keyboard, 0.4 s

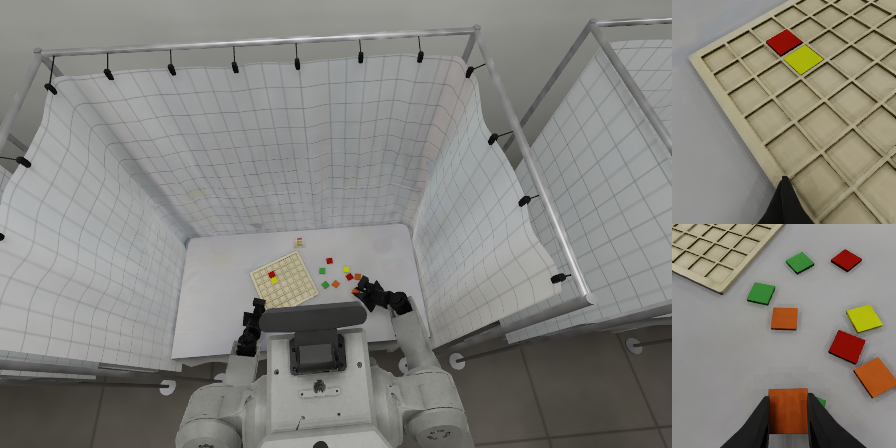R 80 1306 351, -69 62 38, 53 8 85, 22. L -291 1336 300, 7 62 78, 98 11 -17, 0. Camera 1355, 0 90 45, 100 0 0

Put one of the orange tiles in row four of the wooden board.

R> a57 w8 q10 l1 x6
